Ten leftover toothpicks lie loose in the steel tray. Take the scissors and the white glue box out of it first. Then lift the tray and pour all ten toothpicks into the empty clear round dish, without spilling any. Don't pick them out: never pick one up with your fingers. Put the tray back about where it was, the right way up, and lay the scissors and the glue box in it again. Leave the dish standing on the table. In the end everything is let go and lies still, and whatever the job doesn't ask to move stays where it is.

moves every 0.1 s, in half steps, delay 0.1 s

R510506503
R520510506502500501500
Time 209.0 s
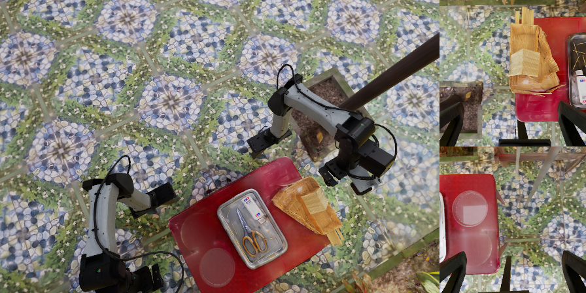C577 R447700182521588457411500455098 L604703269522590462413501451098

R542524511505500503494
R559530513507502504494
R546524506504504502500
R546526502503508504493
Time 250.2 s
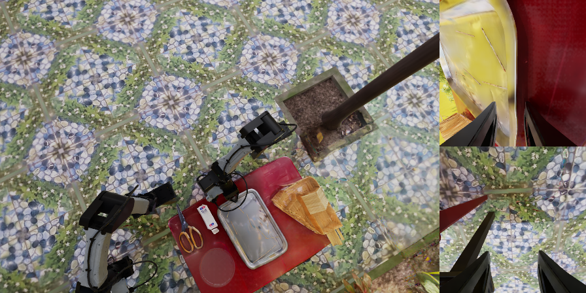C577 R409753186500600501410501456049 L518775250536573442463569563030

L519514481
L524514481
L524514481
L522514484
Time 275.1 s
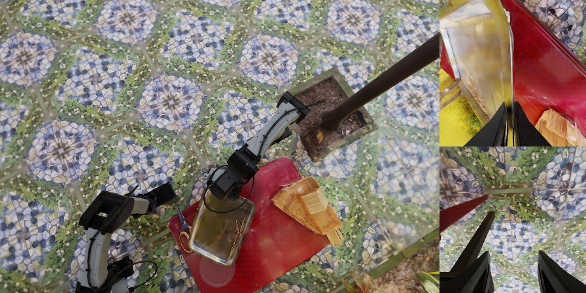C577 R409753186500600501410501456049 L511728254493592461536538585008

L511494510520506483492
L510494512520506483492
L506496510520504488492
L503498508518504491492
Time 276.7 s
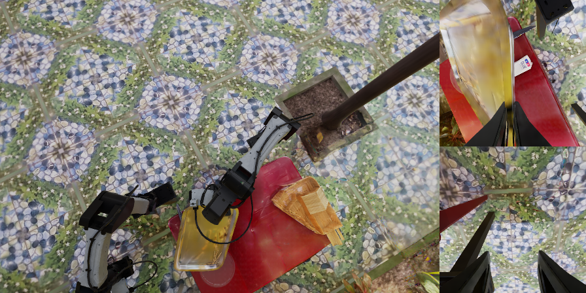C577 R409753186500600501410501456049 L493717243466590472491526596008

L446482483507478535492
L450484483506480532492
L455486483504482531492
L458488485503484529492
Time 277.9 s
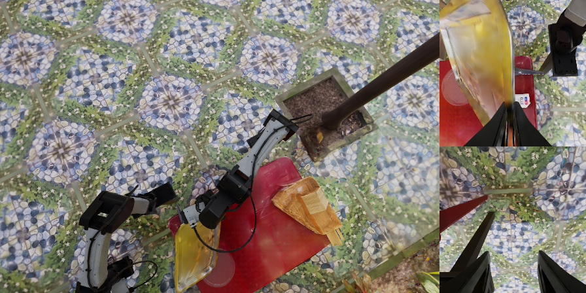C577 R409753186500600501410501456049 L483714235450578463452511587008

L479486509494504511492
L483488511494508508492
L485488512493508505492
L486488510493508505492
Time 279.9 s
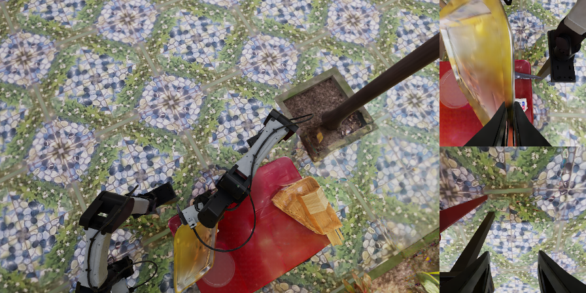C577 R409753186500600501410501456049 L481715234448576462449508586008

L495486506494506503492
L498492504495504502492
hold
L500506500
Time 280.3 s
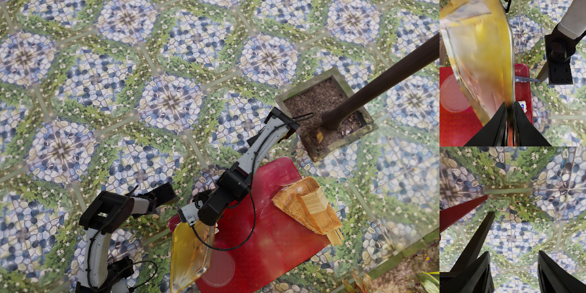C577 R409753186500600501410501456049 L480712235445574461451510587008

L500506500
L500506500
L500506500
L504508502507500499492
L507510504514498498492
L513504496526494502492
L515498488536490505492
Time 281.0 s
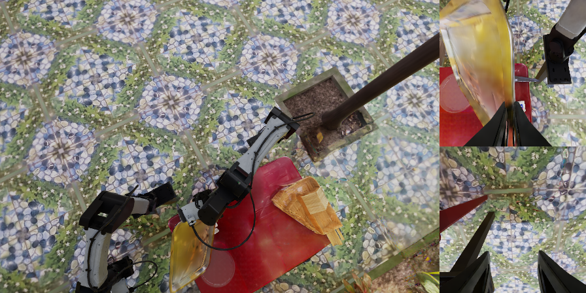C577 R409753186500600501410501456049 L480712236445574462452509587008

L513494466539484511492
L513502453544480511492
L511510449546476515492
L505512451545474517492
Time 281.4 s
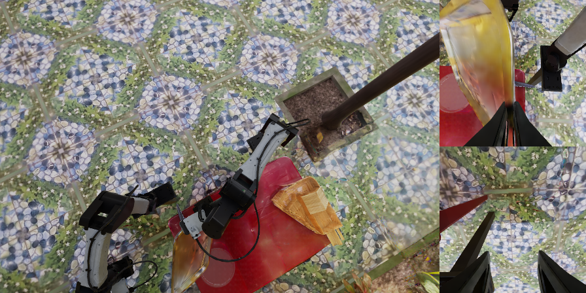C577 R409753186500600501410501456049 L481704230441573466446495584008

L504514453544472519492
L504512450543470522492
L507512447537472524492
L512512447533476524492
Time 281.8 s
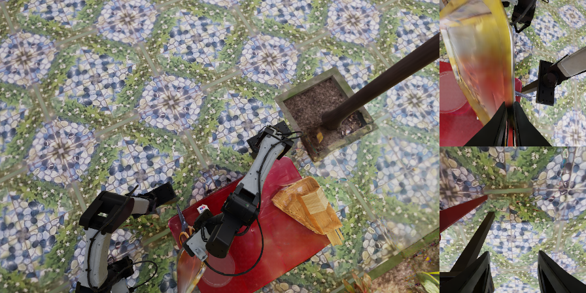C577 R409753186500600501410501456049 L481701221437570467437477574008

L516512456524482524492
L516508461517488524492
L518510471513494523492
L520500479509496523492
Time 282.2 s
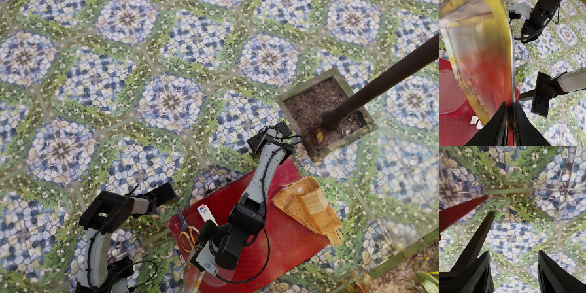C577 R409753186500600501410501456049 L484701213433566466433465565008

L525488486506500523492
L529478492503500524492
L531472496502502526492
L533476497502504526492
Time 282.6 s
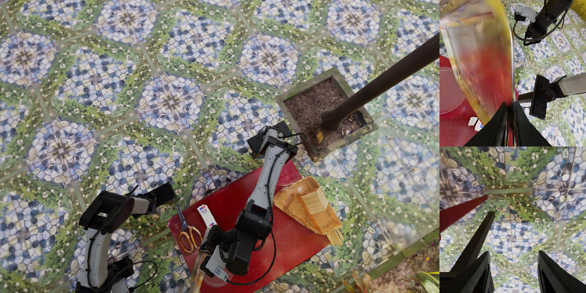C577 R409753186500600501410501456049 L487703211429563467434458562008

L532480499505506525492
L530486498505506525492
L534488500507506526492
L537486503508508529492
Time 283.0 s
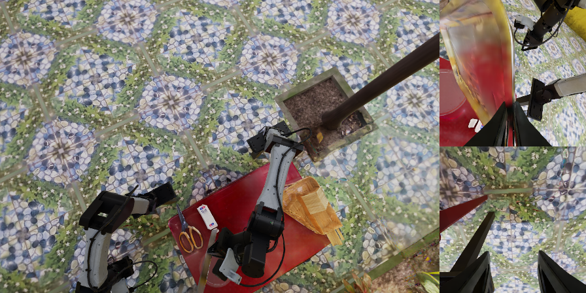C577 R409753186500600501410501456049 L494702209424556467438450561008

L539478502508508531492
L539474502507510531492
L533474506506510528492
L522478509506510523492
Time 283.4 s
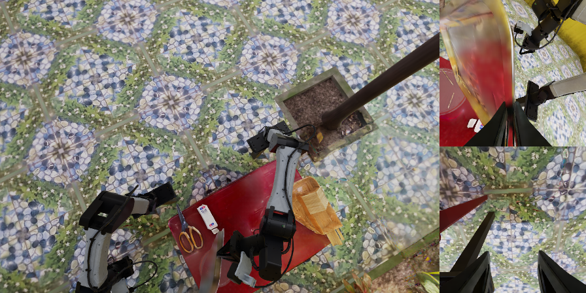C577 R409753186500600501410501456049 L502701207418548468443442559008

L516484513508510520492
L513486514507510517492
L514490512507510517492
L517494511508508515492
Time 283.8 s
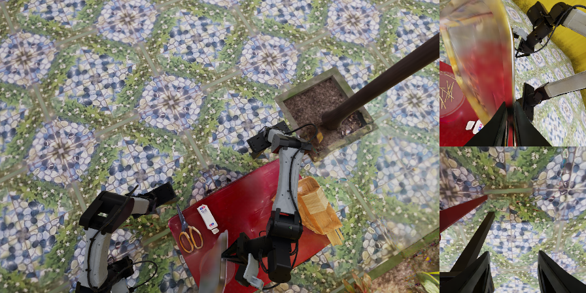C577 R409753186500600501410501456049 L505699206415543469448439559008

L518496509510508516492
L515498510509506514492
L511500508510506512492
L506502510509506509492
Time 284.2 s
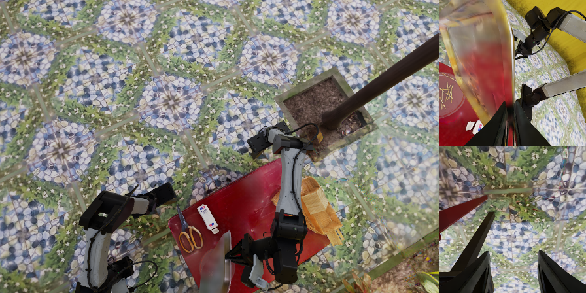C577 R409753186500600501410501456049 L507699205414540470450437559008

L502500513509506509492
L502500513509506509492
L502500513509506509492
L502500513509506509492
L502500513509506509492
L502500513509506509492
L502502510507506508492
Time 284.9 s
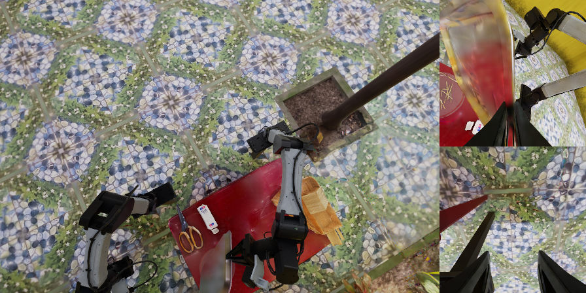C577 R409753186500600501410501456049 L508699205413539470451436559008

L500502509506504505492
L499502506505504503492
L498502504
L498502504
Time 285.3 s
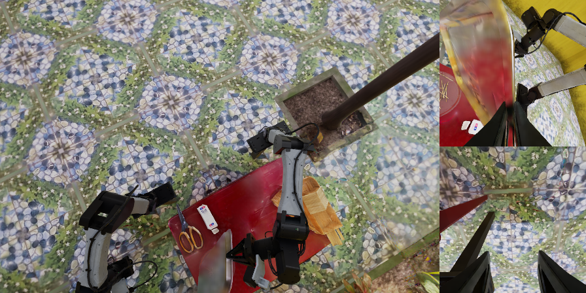C577 R409753186500600501410501456049 L508699206412538472453434559008

hold
hold
hold
hold
hold
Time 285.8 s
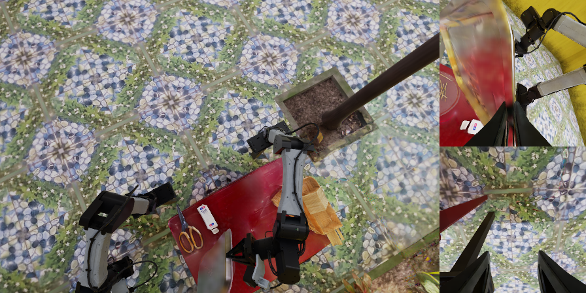C577 R409753186500600501410501456049 L508699206411537473454433559008

hold
hold
L499504497
L500506496
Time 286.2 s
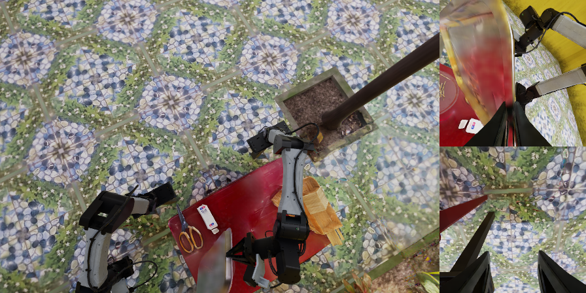C577 R409753186500600501410501456049 L508698207411537473454433558008

L500508496
L500508496
L500510496
L500510496
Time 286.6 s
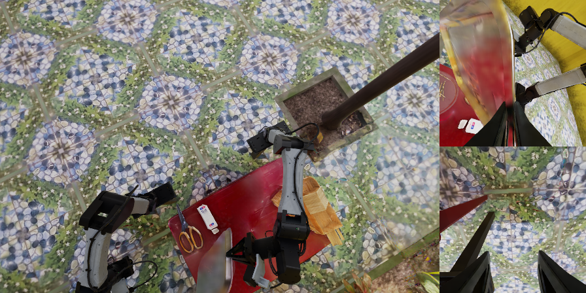C577 R409753186500600501410501456049 L508697207411537474454433558008

L500510496
L500508491496494495492
L500508487490490493492
L492504489482480484492
L485500494473470474492
L472484515466462471492
L457464530457460471492
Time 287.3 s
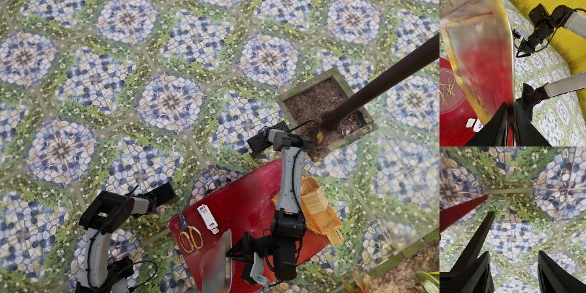C577 R409753186500600501410501456049 L507702207416543467446438557008

L453460534452458471492
L458464525451454472492
L465480515451450472492
L469492508453446473492
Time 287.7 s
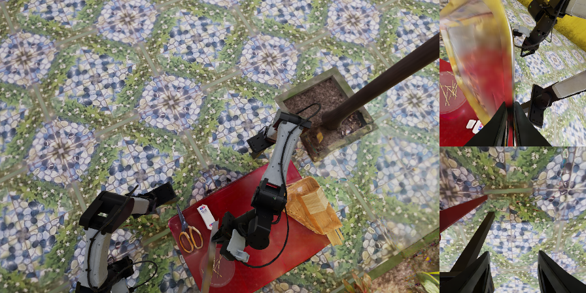C577 R409753186500600501410501456049 L495700219426548453433457561008

L474504507456444472492
L476504508457444475492
L493508505461450471492
L508510502467454467492
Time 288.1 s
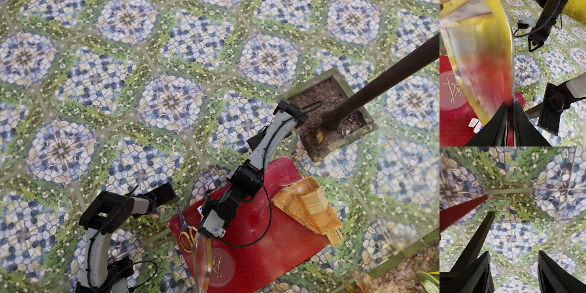C577 R409753186500600501410501456049 L485706227438552441423475559008

L530508498473460461492
L542514497478466455492
L553526498481470445492
L554532501484472440492
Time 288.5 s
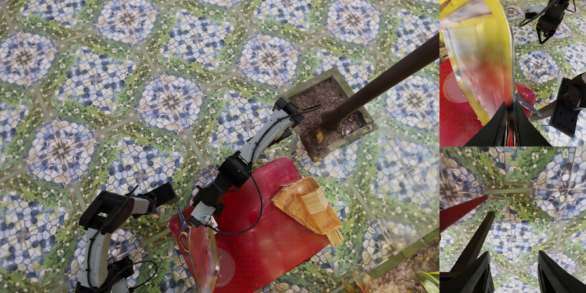C577 R409753186500600501410501456049 L482712232454557432416495553008

L549534501483476437492
L547538500483476437493
L555544499481476436493
L559548499481476433493
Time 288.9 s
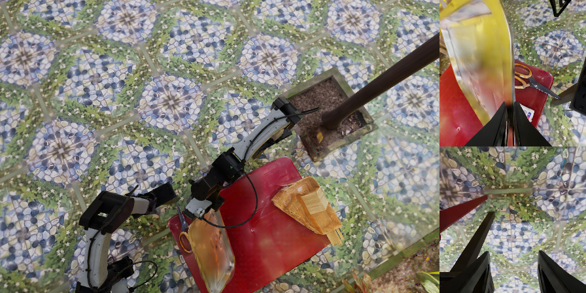C577 R409753186500600501410501456049 L485719236470565431417517552008

L565550500479476433492
L573558502481476429493
L581566504482476427493
L589570506483478424493
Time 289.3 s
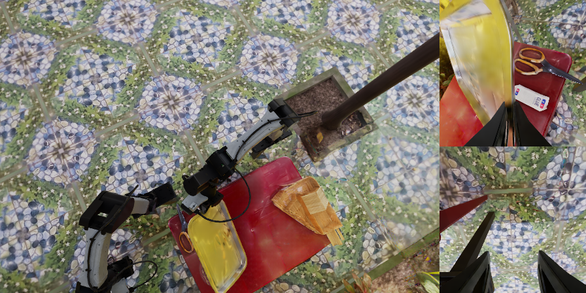C577 R409753186500600501410501456049 L487726239486568428423537551008

L596570507483480424493
L600568507484482422493
L606564508484482422493
L611560508486484423493
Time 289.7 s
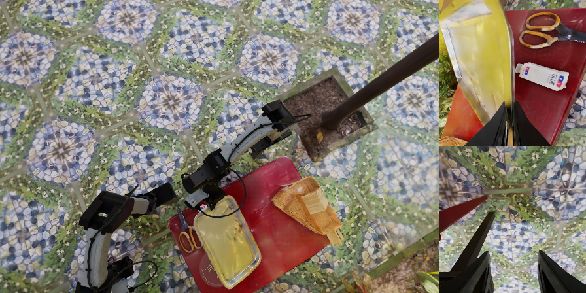C577 R409753186500600501410501456049 L494738242504571430434555552008

L595538504484486435493
L596534503484488435493
L597530501481488436493
L597528501481488438493
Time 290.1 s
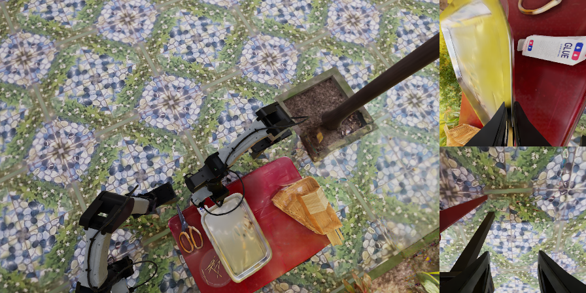C577 R409753186500600501410501456049 L502748244517571432446565554008

L594526502481488441493
L587514498480490447493
L581506495479490450493
L578502493478490452493
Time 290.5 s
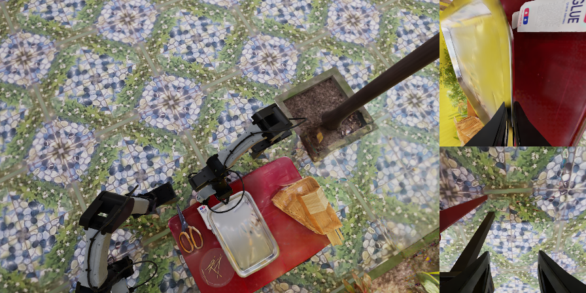C577 R409753186500600501410501456049 L508755246526570434456570557008

L574498491477488454493
L572494492477490457493
L569490493477490457493
L569488493477490458493
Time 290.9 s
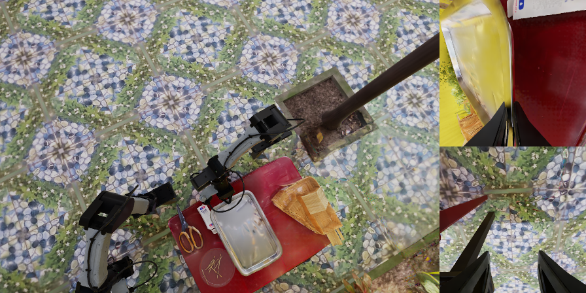C577 R409753186500600501410501456049 L511758247530569434461572558008

L571488494477490457493
L573490495479490458493
L570488496478490459493
L564484495477490461493
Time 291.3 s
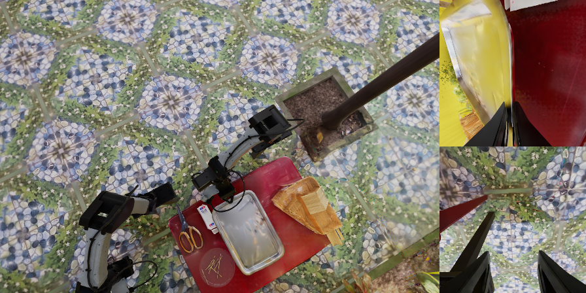C577 R409753186500600501410501456049 L513760247533569435463573558008

L560480493476490463493
L558478492476490463493
L557478494476490463493
L557478494476490463493
L557476494476490463493
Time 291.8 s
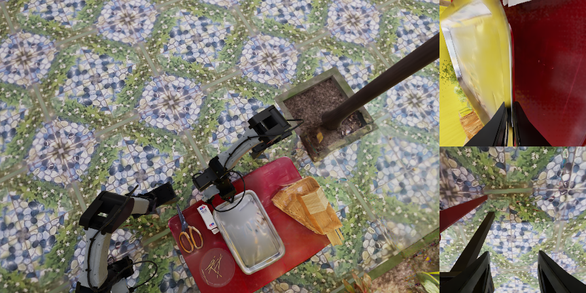C577 R409753186500600501410501456049 L514761247533568435464573558008

L556474493476490465493
L556474493477490466493
L556474493477490466493
L556474493477490466493
L556474493477490466493
L556474493477490466493
L554474492477492466493
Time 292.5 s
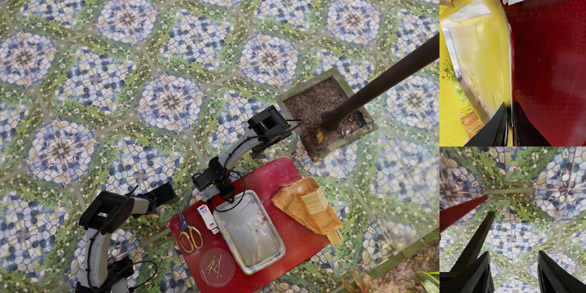C577 R409753186500600501410501456049 L514761247535568435465574558008

L549474492477492470493
L538470488477494475493
L528468485477494479493
L526468484478494482493
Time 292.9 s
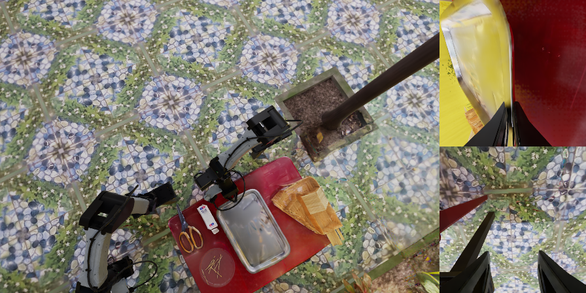C577 R409753186500600501410501456049 L518762248539565435469576557008

L525468486478494482493
L525468486478494482493
L525466486478496482493
L524468485478496482493
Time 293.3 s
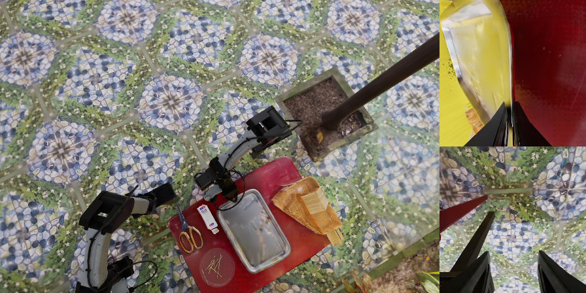C577 R409753186500600501410501456049 L518762248540565435469576557008

L524468485478496482493
L524466485480496483493
L524466485480496483493
L524466485478496482493
R510500503 L524474488480496483493
R521500507 L526480489480496483493
R547500518 L527494492480496483493
R571498528 L526506493480496483493
R557496525 L523500491480496483493
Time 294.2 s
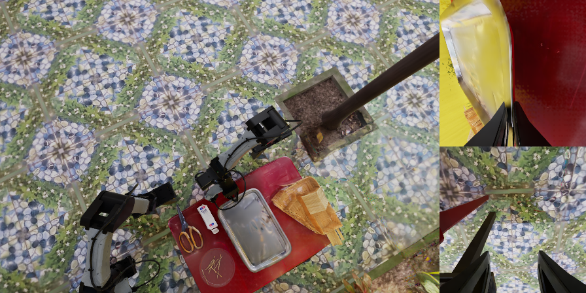C577 R413754187500600502411501454049 L519764249540565436470576558008

R556496527497506501500 L519498490478496486493
R562500532500508500500 L514494487477496488493
R575502537502508501500 L514496487479496489493
R580500537500508500500 L513498489480498490493
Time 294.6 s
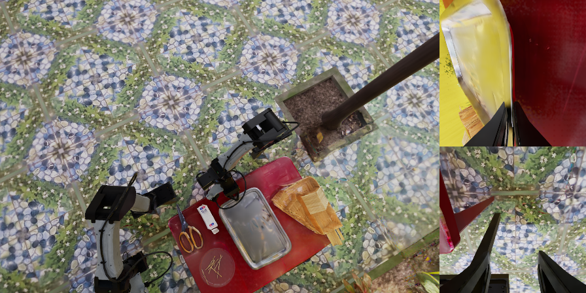C577 R422753190500600501412500453049 L520768250541565436470576558008

R577502538502510501500 L512498490482498491493
R575504542502512501500 L509496491484498492493
R576504540502512501500 L506498489486498493493
R576506540502514501500 L505500494488498494493
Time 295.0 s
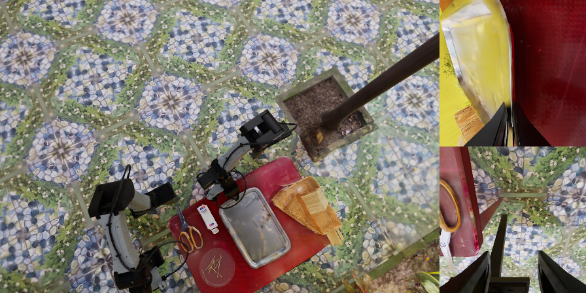C577 R438754196500600500413500451049 L520772250541565436470576558008

R574506536500514500500 L505500496491498495493
R574510536500514500500 L505502498493500496493
R574514536500514500500 L505502498493500496493
R574516532500514500500 L504506500495500497493
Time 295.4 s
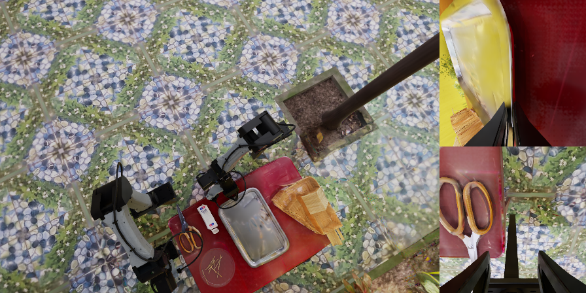C577 R450754201500600501413500451049 L519773250541566437469575558008

R568526526502514501500 L505506503
R555530520502514501500 L505506503
R547528513500512500500 L506508505499500493493
R539524511498510499500 L509508505499500493493
